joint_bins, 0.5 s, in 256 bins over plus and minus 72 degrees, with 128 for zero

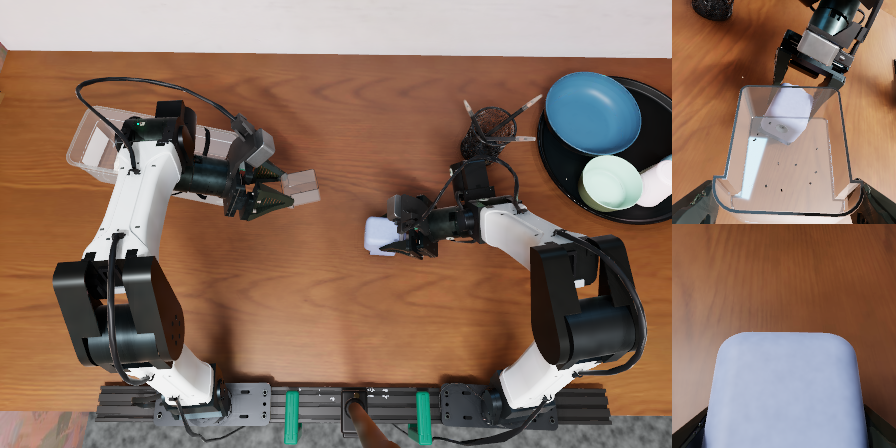R joints 11 106 51 -19 -54 -68, 305 -59 59, 3 82 -57, 100 -5 -2, 57. L joints 4 104 82 -74 64 70, 328 126 212, 3 -89 -46, -90 -23 37, 56. Camera 32 43 895, 33 0 -94, 1 -100 1

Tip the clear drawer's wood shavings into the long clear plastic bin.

128 128 128 128 128 128 43 115 139 107 162 125 136 40
